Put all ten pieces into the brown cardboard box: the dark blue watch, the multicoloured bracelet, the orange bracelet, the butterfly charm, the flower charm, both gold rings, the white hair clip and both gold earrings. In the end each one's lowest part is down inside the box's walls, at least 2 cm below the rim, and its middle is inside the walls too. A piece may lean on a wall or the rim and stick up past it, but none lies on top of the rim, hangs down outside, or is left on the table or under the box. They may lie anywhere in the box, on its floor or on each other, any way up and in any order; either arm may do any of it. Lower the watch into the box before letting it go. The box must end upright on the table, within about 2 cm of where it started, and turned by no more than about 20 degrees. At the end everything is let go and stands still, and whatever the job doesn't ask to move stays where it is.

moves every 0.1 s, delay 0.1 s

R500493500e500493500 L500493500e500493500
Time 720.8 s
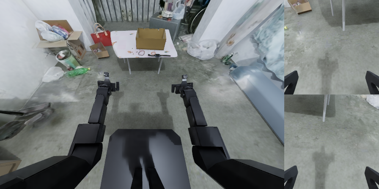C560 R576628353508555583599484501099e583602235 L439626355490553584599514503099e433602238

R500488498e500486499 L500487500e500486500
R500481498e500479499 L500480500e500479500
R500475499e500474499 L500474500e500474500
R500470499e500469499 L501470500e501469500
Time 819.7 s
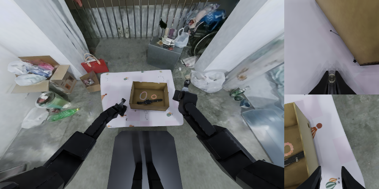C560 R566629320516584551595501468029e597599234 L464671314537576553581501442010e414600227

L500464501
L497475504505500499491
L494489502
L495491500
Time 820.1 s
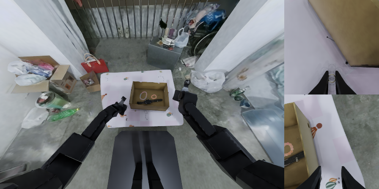C560 R566629320516584551595501468029e597599234 L466664314538577552581500441010e413599225

L495492500
L494492500
L495495500
L498496500
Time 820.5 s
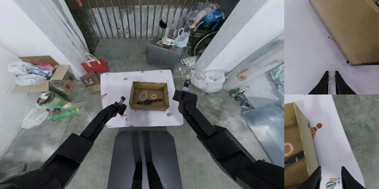C560 R566629320516584551595501468029e597599234 L464662314537576553581501441010e412599224

L500498500
hold
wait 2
L500481506499500500491
L501463511498500501491
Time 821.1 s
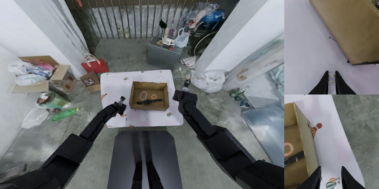C560 R566629320516584551595501468029e597599234 L464661314537577552581500442010e412599224

L507445522500500502491
L514439527500500502491
L530441536502501501491
L542450538502501500491
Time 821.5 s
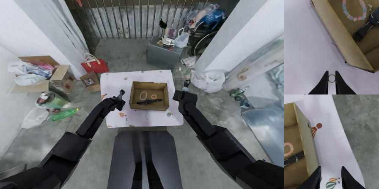C560 R566629320516584551595501468029e597599234 L464646318532583547582501443010e412599228

L552474529500501499491
L553493520500502499491
L545506515498502501491
L529509510497501502491
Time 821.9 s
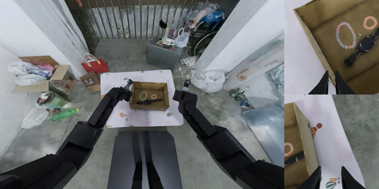C560 R566629320516584551595501468029e597599234 L480636328532582548582501443010e422602239

L528513510497501501491
L530519510497500502491
L539524511497501502491
L533515508
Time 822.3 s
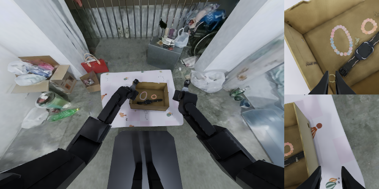C560 R566629320516584551595501468029e597599234 L489641332530584545582501443010e429603245

L528518507497501502491
L527523509497500502491
L538526510497501501491
L531518506498502502491
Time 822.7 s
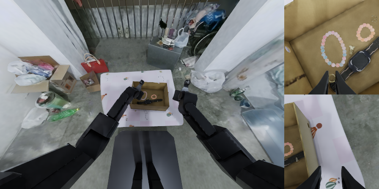C560 R566629320516584551595501468029e597599234 L498647335529585544583501444010e438604250

L526521506497502502491
L525524509498501503491
L529525508497501503491
L530520504497502502491
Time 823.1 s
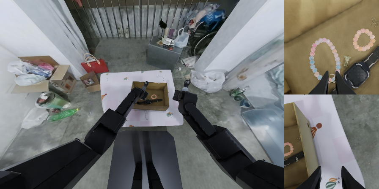C560 R566629320516584551595501468029e597599234 L506655338528586542583501444010e445603256

L521518503497502503491
L515516504498502503491
L514513504
L514510503
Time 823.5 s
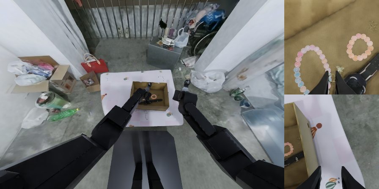C560 R566629320516584551595501468029e597599234 L512662339527588540582500443010e451602260

L513508502e507492516
L513506502499501502491e506492517
L511505503499502502491
L507507504
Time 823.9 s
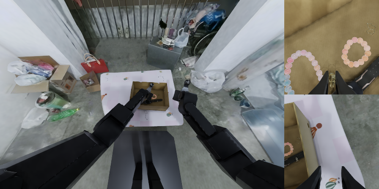C560 R566629320516584551595501468029e597599234 L515664340526588539582500443010e453600264

L510507501
L512503500499502501520
L512499500499502501520
L509498502500502501517
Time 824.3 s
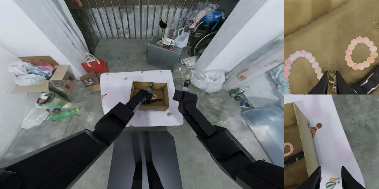C560 R566629320516584551595501468029e597599234 L515667340525589538583501444026e454599266

L509498502
L509498501
L509498501
L507497501
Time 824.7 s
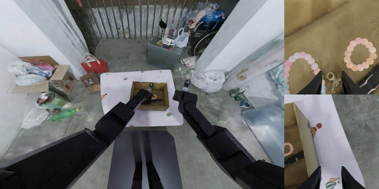C560 R566629320516584551595501468029e597599234 L516667341525589538582501443028e455599266

L503499500
hold
hold
hold
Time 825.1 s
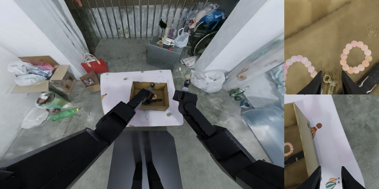C560 R566629320516584551595501468029e597599234 L517666341526589538582501442028e456599267

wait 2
L492486494500498500500
L484472487499496500500
L479456480502495498500
L465458475502494499500
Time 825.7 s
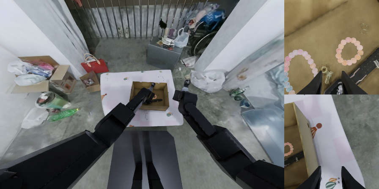C560 R566629320516584551595501468029e597599234 L516660337524590536583500444028e453601263

L461457473503495498506
L463456474504495498506
L462457471503495498500
L461461468503496499500
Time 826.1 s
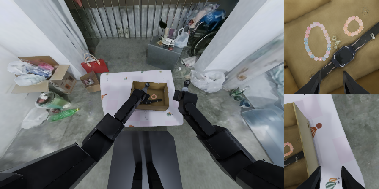C560 R566629320516584551595501468029e597599234 L503646325521591537586500450033e441605249

L463471471503496499500
L466480473502496499500
L468485474501496499500
L477490483e477495483
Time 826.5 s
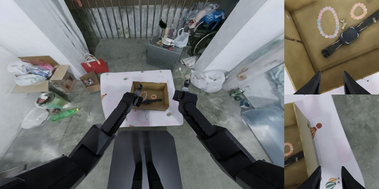C560 R566629320516584551595501468029e597599234 L491638315519590539589501454033e431605237

L477497483500498499500e476494483
L473503479500498500500
L469506472500497500500
L477505478
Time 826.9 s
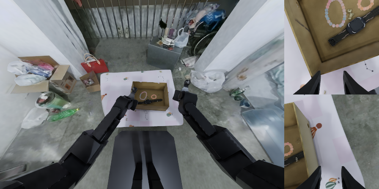C560 R566629320516584551595501468029e597599234 L482638308518590540590501457033e424604230

L478507484500498500500
L478511486501497499500
L468520477499496501500
L477516480497498501500
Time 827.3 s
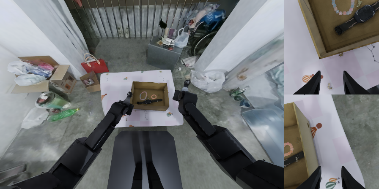C560 R566629320516584551595501468029e597599234 L475643303517589541591501459033e419602222

L479517484497498500500
L477521486499496500500
L468531479497495502500
L476525479496497502500
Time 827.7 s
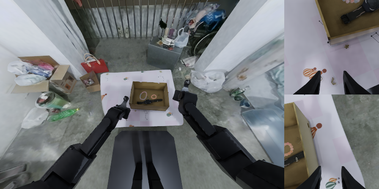C560 R566629320516584551595501468029e597599234 L470649298517589542592500462033e415600216

L479523485497497502500
L481521490499497501500
L479526485497496501500
L481524484496496501500
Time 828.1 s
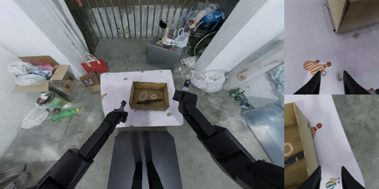C560 R566629320516584551595501468029e597599234 L465657294515590542594501465033e414599212

L483517488497497502500
L488513495
L491512497
L492511499
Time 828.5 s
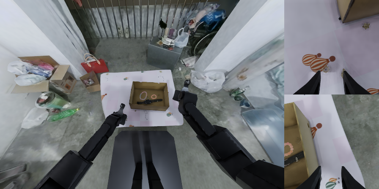C560 R566629320516584551595501468029e597599234 L462663292513591540594501467033e414599210

L494509500
L495508502
L496507504
L497507504
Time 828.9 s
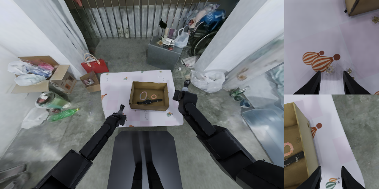C560 R566629320516584551595501468029e597599234 L460667292511591539594502467033e414599211

L498504502
hold
hold
hold
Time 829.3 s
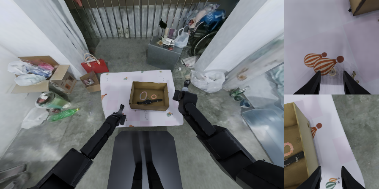C560 R566629320516584551595501468029e597599234 L459668292511591539594503467033e414599212

hold
L501504501
L501508501
L500509501
L499507501
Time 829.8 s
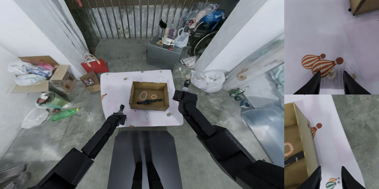C560 R566629320516584551595501468029e597599234 L460670293512591540595502468033e415599212

L500504500500500499468
L501503500500500499468
L497502500499499501481
L497500499499499501491
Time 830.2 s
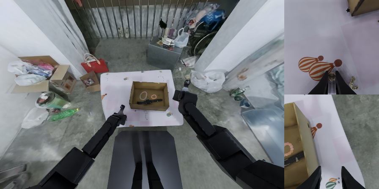C560 R566629320516584551595501468029e597599234 L461671293513591540594501467010e415600212

L497499499499500501491
L497499499500500500491
L497480499
L497460498
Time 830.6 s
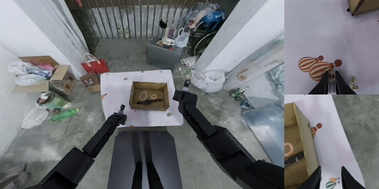C560 R566629320516584551595501468029e597599234 L461671293513591538594501467010e415600212

L500462503
L497479503503500500491
L493495499
L494497498
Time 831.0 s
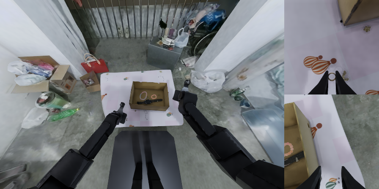C560 R566629320516584551595501468029e597599234 L462662293514591539595500468010e414599211

L494497498
L494497498
L495497498
L496497499
L499498500
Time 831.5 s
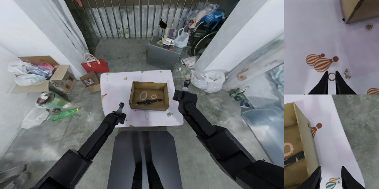C560 R566629320516584551595501468029e597599234 L461661293513591539595500468010e413599211

hold
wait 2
L506485506
L513470512
L525455524504501499491
